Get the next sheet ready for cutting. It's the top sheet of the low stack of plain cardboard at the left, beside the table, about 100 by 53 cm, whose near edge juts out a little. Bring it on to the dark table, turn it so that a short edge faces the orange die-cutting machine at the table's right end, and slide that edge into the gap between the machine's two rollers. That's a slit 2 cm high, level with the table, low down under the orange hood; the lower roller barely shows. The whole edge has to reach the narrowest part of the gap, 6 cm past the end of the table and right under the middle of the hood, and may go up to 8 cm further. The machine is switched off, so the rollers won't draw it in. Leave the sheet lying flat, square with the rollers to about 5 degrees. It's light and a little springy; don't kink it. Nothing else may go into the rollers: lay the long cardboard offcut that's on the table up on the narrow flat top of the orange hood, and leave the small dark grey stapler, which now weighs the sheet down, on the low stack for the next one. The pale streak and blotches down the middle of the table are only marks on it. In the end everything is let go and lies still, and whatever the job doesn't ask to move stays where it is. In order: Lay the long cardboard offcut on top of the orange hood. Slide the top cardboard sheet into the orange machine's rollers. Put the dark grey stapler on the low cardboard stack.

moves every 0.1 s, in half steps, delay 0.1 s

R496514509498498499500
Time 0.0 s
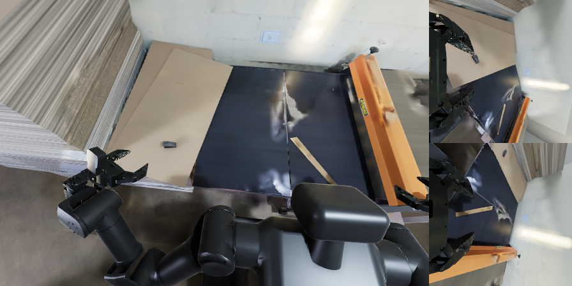C564 R675669301479558579595495529095e653684207 L428674325546557568583499445095e447675227

R490528520496498498500
R482548531494496499494
R476560539491494500494e503492490
R470580552487492500489e507492495
R467596557484492496491
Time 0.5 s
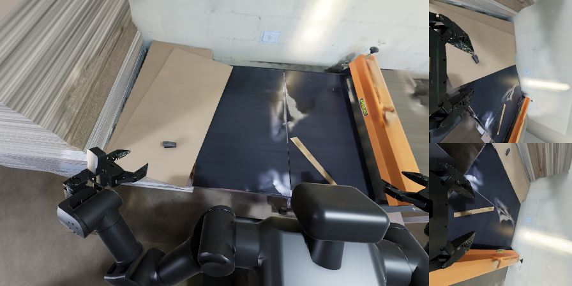C564 R672680309478562576595494532090e653684207 L428674325546557568583499445095e447675227

R458604566486488497488
R455602567485488499492
R460600567485490499489
R459596569486490497492
R461596570486490497489
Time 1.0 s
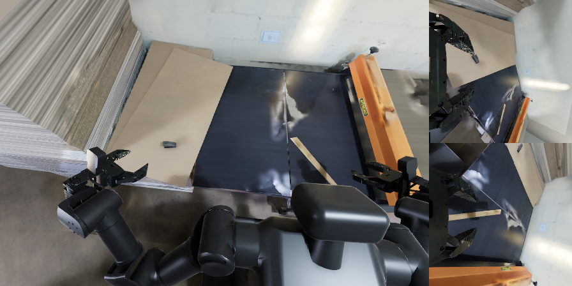C564 R662708327475573564591497540073e656685216 L428674325546557568583499445095e447675227

R461596570486488497492
R463596571487490496489
R464594572487490496492
R468590564489492499491
R475586559492494498494
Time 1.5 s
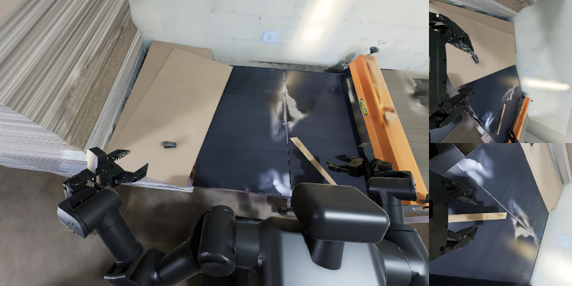C564 R654731342472580553588499548061e659687230 L428674325546557568583499445095e447675227

R482586545494496499495
R488582534496496500500
R496580522
R499578520
R499560511
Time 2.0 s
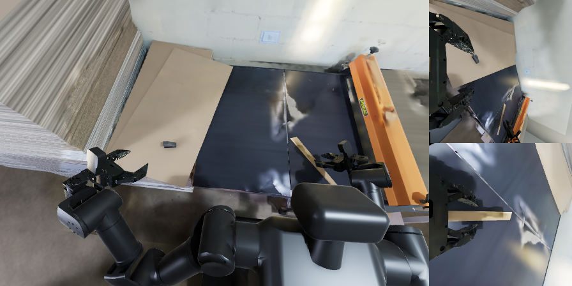C564 R651754352471582549586500551055e655690240 L428674325546557568583499445095e447675227

R499540506
R502518505
R501506503
hold
hold
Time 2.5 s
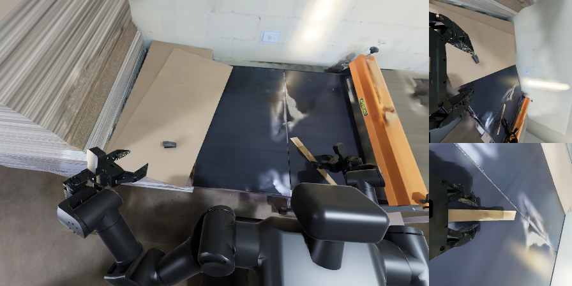C564 R651759353471582549586500550055e653691241 L428674325546557568583499445095e447675227

hold
R499502502
R499504502
R500506500
R500506500
R500506500
R500504500
R500504500
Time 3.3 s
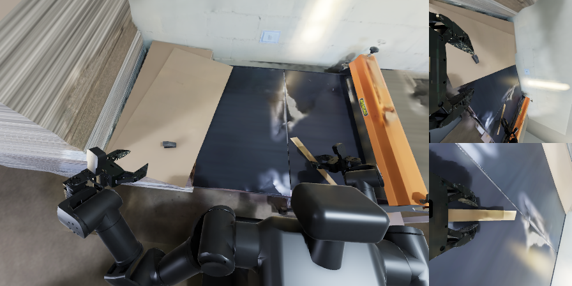C564 R651760353471582549586500550055e652691241 L428674325546557568583499445095e447675227

R500504500500502500500
R500506500
R498506499
R501506498
R501506498
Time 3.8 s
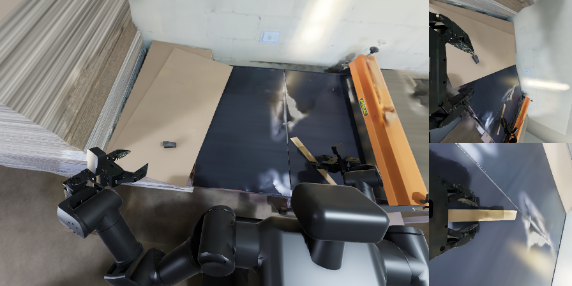C564 R651761353472582549587500550055e652692242 L428674325546557568583499445095e447675227

R501506498
R501506498
R501508498
R500508500
R498506499
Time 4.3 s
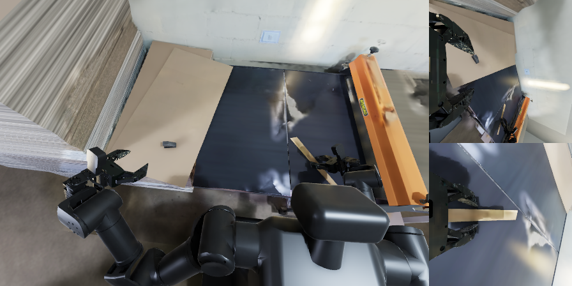C564 R651763353472582549587500550055e651692242 L428674325546557568583499445095e447675227

R498504499
R499506497
R499508497
R500500500
hold
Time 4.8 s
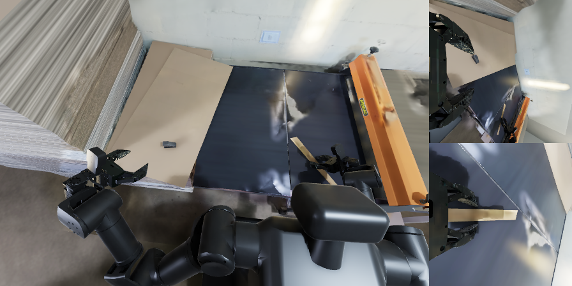C564 R651763353472582550587500550055e651692242 L428674325546557568583499445095e447675227

hold
hold
hold
R500500500500500500460
R500498500500500500460
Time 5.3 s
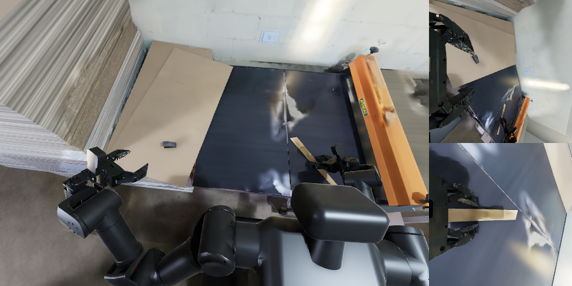C564 R651763354472582549587500550051e651692242 L428674325546557568583499445095e447675227

R499500497500500500467
R499502497500500500478
R499500497500500500478
R499502497500500500478
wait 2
R501488498
R501474498
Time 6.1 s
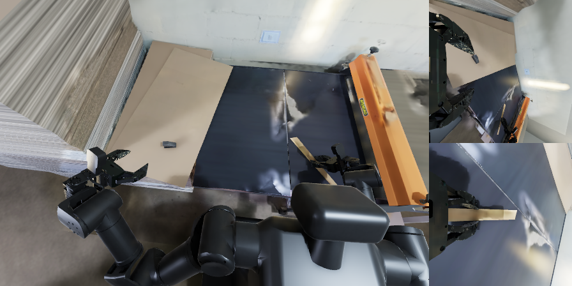C564 R650762353472582549587500550037e651692242 L428674325546557568583499445095e447675227

R514446503500504500490
R527424504503510499490
R556404508504522497490
R578396505503532499490
R587390510503536499490
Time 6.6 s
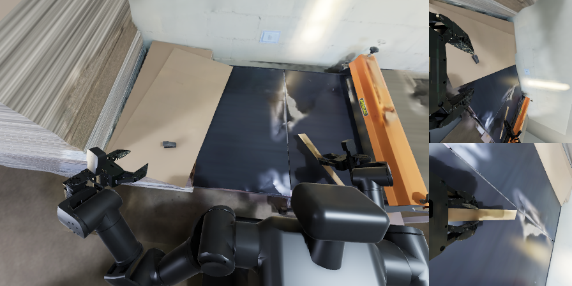C564 R657747352477583551592501539037e654690242 L428674325546557568583499445095e447675227

R588386512504536497490
R587382514505536498490
R587380514505536498490
R590388511504534497490
R592392512504532497490
